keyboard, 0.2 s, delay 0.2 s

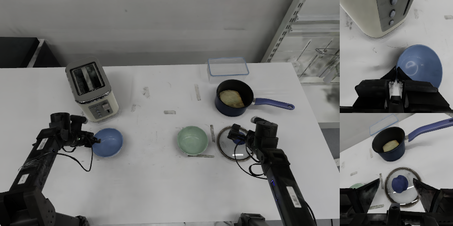R 295 752 346, 0 73 68, 93 24 -26, 87. L -327 815 345, 29 89 35, 95 -21 -24, 3. Camera 862, 0 86 51, 100 0 0

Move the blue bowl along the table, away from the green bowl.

R> f2 s11 q2 l3 L> a1 w1 x3
